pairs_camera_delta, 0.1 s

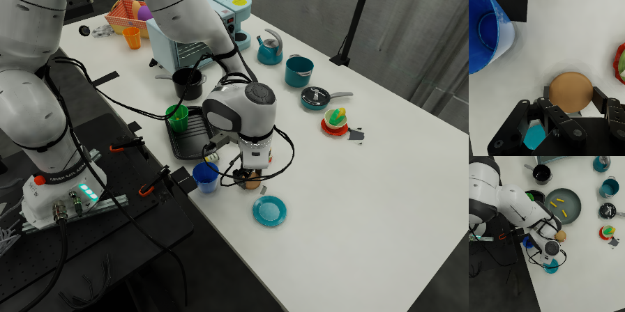R 50 73 927, -2 62 78, 71 -55 45, 64. Camera 791, 0 -62 -78

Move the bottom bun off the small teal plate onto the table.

position x=+3 y=+2 z=+3 rotation rx=+0.0 ry=+0.8 rz=+0.3 grip=-40
